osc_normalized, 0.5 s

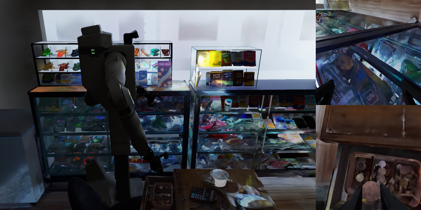R 272 -492 -311, 55 5 -83, -4 -100 -9, 24. L 352 248 -100, 75 1 -66, -66 1 -75, 89. Camera 62 -1807 640, 13 93 -34, 99 -14 0

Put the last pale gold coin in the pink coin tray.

[-0.070, -0.326, -0.325, -0.005, 0.018, -0.176, 0.58, 0.000, 0.000, 0.000, 0.000, 0.000, 0.000, -0.98]
